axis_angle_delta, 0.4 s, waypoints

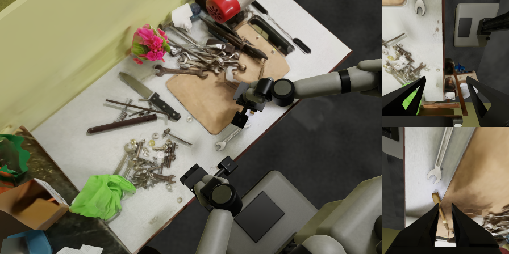R 426 -135 48, 3 -5 -100, 93 36 1, 26. L 306 186 143, 1 -1 -100, -100 -2 -1, 89. Camera 240 294 1238, 21 -19 -96, -67 -74 0

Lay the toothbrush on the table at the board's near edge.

right position: 2.2 -7.9 -0.4; rotation: 0.24 0.16 0.96 10.5; gripper: 2.7
